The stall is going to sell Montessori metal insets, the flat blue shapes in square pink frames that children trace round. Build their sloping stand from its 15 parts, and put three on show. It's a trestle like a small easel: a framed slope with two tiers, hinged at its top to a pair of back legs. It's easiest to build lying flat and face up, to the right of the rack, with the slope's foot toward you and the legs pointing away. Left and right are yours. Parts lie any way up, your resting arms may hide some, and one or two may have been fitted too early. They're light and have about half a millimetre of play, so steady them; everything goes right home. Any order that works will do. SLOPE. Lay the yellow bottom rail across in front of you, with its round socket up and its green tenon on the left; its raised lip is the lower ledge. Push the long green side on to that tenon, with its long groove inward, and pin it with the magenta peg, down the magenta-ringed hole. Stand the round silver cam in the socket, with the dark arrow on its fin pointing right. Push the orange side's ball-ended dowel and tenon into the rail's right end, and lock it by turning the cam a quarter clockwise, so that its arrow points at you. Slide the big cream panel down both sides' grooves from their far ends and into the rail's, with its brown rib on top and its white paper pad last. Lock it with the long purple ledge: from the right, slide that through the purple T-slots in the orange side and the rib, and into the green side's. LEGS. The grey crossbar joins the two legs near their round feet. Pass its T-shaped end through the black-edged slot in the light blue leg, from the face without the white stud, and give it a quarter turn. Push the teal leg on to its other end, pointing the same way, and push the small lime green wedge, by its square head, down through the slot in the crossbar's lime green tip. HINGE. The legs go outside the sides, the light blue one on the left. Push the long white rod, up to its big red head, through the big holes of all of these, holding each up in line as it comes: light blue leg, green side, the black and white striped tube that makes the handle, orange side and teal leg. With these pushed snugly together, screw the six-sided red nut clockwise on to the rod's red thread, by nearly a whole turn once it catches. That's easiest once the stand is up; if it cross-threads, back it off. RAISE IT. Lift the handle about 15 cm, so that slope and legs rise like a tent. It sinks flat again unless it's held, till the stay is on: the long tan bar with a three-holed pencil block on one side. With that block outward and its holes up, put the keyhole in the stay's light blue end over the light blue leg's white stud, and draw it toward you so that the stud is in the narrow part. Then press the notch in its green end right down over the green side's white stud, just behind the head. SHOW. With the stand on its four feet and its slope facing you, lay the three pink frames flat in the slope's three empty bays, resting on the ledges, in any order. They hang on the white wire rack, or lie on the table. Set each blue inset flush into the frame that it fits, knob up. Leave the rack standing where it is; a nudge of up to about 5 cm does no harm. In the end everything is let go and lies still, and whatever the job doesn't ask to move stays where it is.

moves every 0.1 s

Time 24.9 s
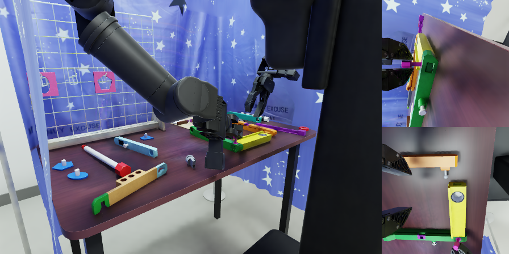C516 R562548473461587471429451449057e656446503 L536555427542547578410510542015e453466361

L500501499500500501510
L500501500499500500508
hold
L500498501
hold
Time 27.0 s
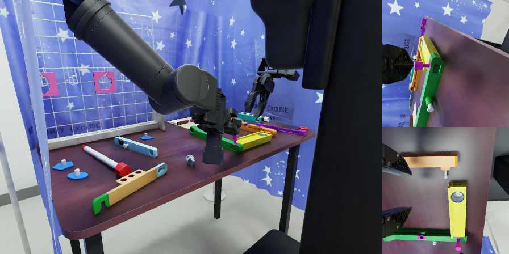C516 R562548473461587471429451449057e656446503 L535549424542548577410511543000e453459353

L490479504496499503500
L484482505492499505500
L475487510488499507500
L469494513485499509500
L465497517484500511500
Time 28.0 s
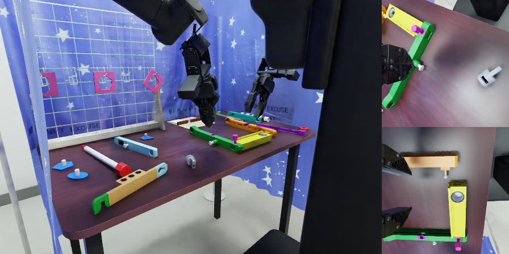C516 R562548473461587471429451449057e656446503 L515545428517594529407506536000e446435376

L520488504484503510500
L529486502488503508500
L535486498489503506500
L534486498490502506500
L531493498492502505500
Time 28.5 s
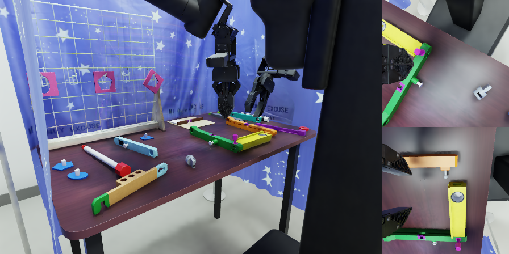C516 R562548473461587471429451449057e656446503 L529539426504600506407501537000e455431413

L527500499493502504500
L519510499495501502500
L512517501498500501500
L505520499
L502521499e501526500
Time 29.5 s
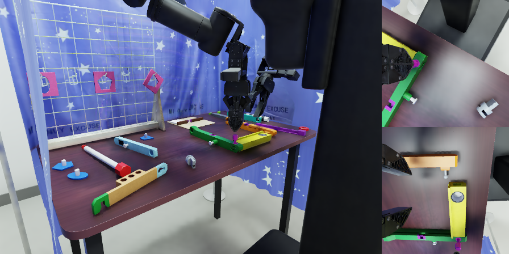C516 R562548473461587471429451449057e656446503 L536550426500600500407501538000e463444424

L501502500e499508498
hold
hold
hold
L500504502
L500508502
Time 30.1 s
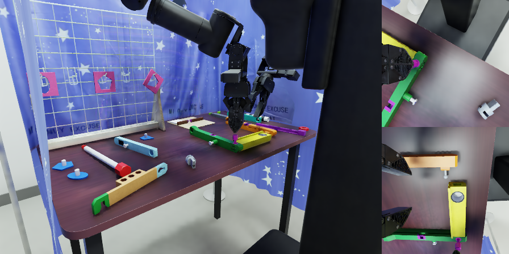C516 R562548473461587471429451449057e656446503 L536552427501600500407500538000e462447423

L500509499
L501509498
L501510499e501515497
L501511499e500517495
L502509499
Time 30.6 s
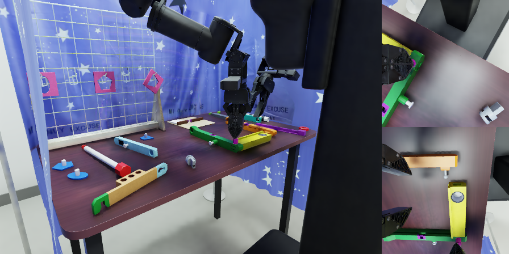C516 R562548473461587471429451449057e656446503 L536556426501600500407501538000e463451422

L501507499
L500504500
L500503500
L500503500
L500503500
L500503500
L500503500
L500503500
L500503500
L500503500
L500503500
L500503500
L500503500
L500503500
L500495500499500500520
L500487500499500500520
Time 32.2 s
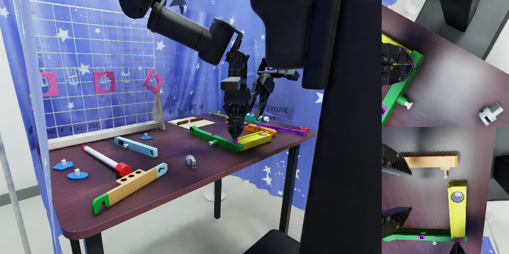C516 R562548473461587471429451449057e656446503 L536556426501600499407501538008e462451421

L500475501500500500517
L500468501501500500507
L486471500504497501500
L472475499506494502500
L453493496508488503500
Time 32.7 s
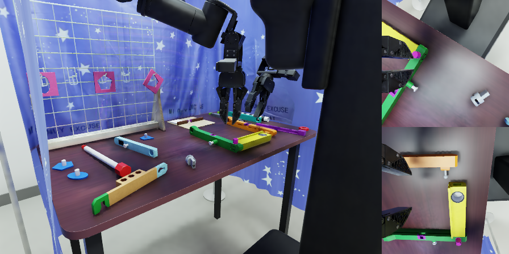C516 R562548473461587471429451449057e656446503 L528543426498600506405497531020e456443409

L440508495511485503500
L438514479514481502500
L441512469518478502500
L463506447520476499500
L480501434523476498500
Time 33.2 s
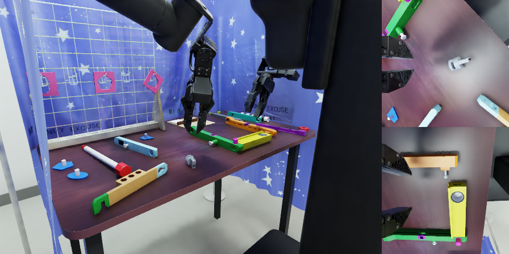C516 R562548473461587471429451449057e656446503 L500548416489593536401489498020e453443351

L501496428525478497500e662472307
L503493421527476499500e666436360
L505506416521480500500e633439409
L509519415514487501500e598456446
L517528434506494500500e556484475
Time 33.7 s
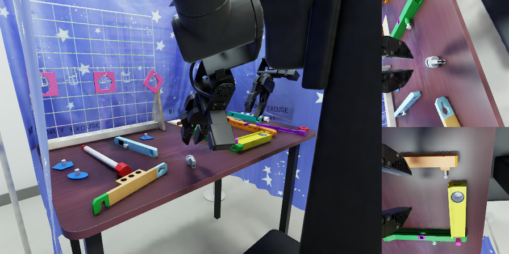C516 R562548473461587471429451449057e656446503 L500551394479577561404497471020e493436306

L515533465499497498500
L502515499
L500504502
hold
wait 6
L498506505
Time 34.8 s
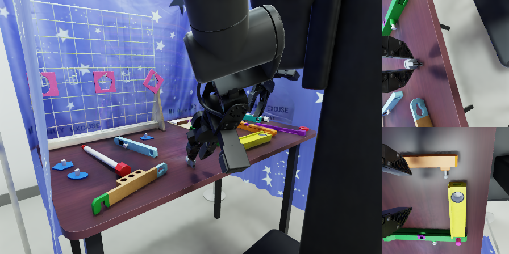C516 R562548473461587471429451449057e656446503 L502557390479577560405498470020e497440304

L497512509
L494517514
L493519517
L495511512
L498503505
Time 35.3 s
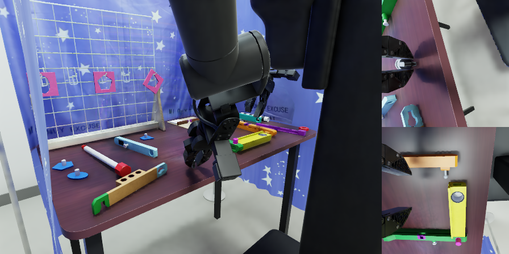C516 R562548473461587471429451449057e656446503 L500564395479577561405498470020e497448305

hold
hold
hold
L500500500499500500480
L500500500499500500480
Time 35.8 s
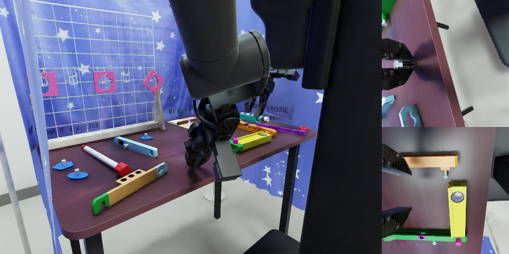C516 R562548473461587471429451449057e656446503 L500564395479577560405498470011e497448305

L499499501500500500488
L499500500500500500494
L500500500500500500494
L500500500500500500494
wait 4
L500491500
L500483500
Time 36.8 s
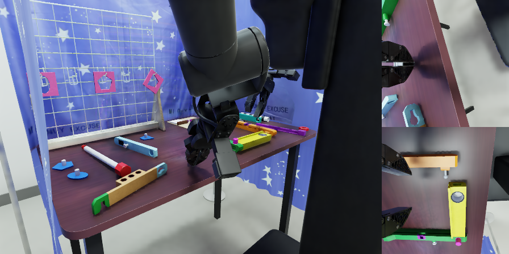C516 R562548473461587471429451449057e656446503 L500562395479577560405498470008e496447305

L496477506
L492476511
L484475525500500499494
L478476534501499498494
L485477544503495491494
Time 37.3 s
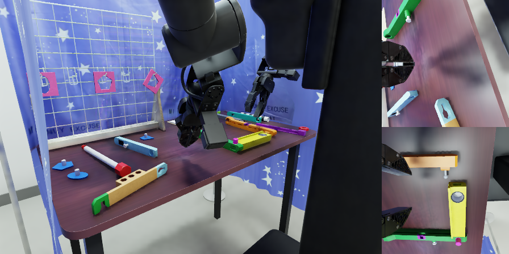C516 R562548473461587471429451449057e656446503 L494551405482579559406503467008e490443307

L497480547503490484494
L515485546503485477494
L530491541503481471494
L543496541501477464494
L548498543498474460494
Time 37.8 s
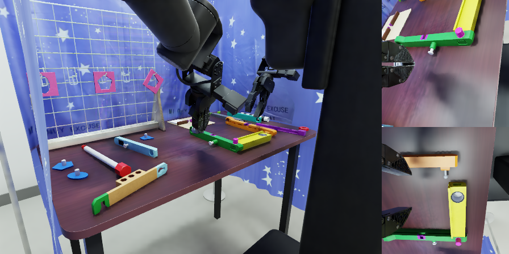C516 R562548473461587471429451449057e656446503 L509548424506583556439547437007e486460314

L551497547495472458494e522569520
L553496551493470457494
L554496551489471457494
L555496549487472457494
L551495546485474461494
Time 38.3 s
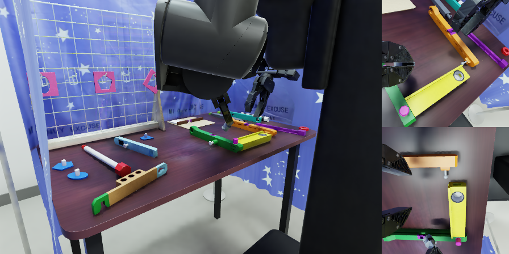C516 R562548473461587471429451449057e656446503 L536548446541576550522545414007e509493328

L550497541483476463494
L545496534485481469494
L542497525486485473494
L539499504489490482494
L539500486493494488494e513492488
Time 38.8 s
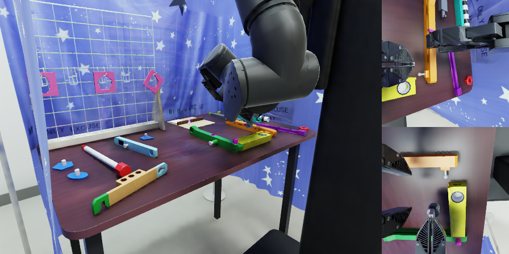C516 R562548473461587471429451449057e656446503 L557547456560565547559504420007e533503342

L532501476496497494494e499486476
L524502473
L514507484
L506512493
L501509499e492501499
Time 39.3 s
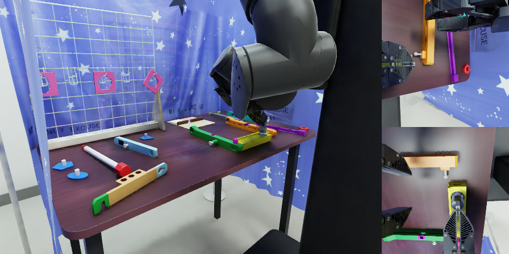C516 R562548473461587471429451449057e656446503 L565550448561564547561500420007e533499334

L500503499e492501499
hold
hold
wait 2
L500498501501500499494
L500497501501500498494
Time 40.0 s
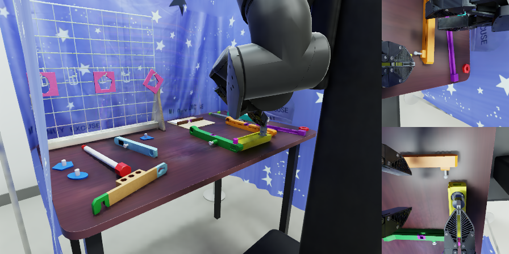C516 R562548473461587471429451449057e656446503 L566550448562563547560500420007e531499334

L498499501
Le495501500
hold
hold
hold
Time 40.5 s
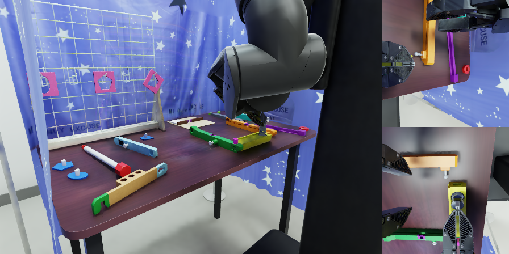C516 R562548473461587471429451449057e656446503 L565550448562563547560500420007e529499334

hold
L501503500
L501505500
L500509499
L499510500
L499512500e491502501
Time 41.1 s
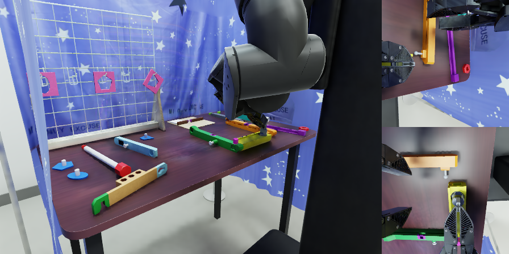C516 R562548473461587471429451449057e656446503 L566552449563562548560500420008e529499334

L498515499e490502501
L498517497
L499512497
L499505500
L498503500
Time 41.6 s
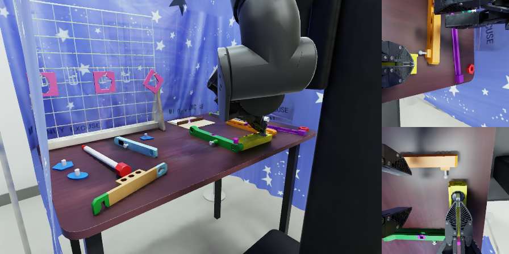C516 R562548473461587471429451449057e656446503 L566557448562563547560500420008e527500335

L499502500
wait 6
L499500499500500500514
L500500499500500500510
L500500500501500500507
hold
